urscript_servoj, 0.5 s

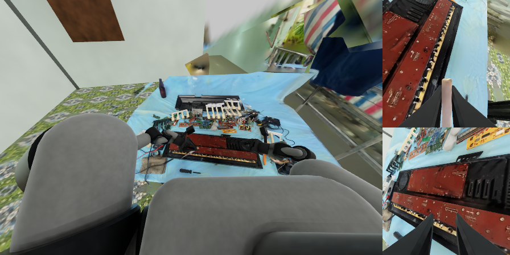R joints 34 44 33 -131 79 57 -8, 423 -256 137, 63 53 -56, 9 -78 -62, 27. L joints -21 54 -46 -110 29 20 -52, 403 33 131, -12 -82 -55, -94 -8 32, 12. Torso joints 600. Base. Camera 62 59 662, 69 -1 -72, -1 -100 0
servoj([0.5932, 0.7599, 0.5695, -2.2860, 1.3785, 0.9961, -0.1413]) # right
rq_move(178) # right
servoj([-0.3609, 0.9412, -0.8059, -1.9236, 0.5107, 0.3444, -0.9006]) # left
rq_move(222) # left
set_torso([0.600])
set_base([0.000, 0.000, 0.0000])

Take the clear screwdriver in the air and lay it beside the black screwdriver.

servoj([0.5581, 0.7395, 0.6091, -2.2769, 1.3947, 1.0781, 0.0673]) # right
servoj([-0.4137, 0.9261, -0.9073, -1.9780, 0.3257, 0.4315, -0.8400]) # left
rq_move(255) # left
set_base([0.000, 0.000, -0.0004])
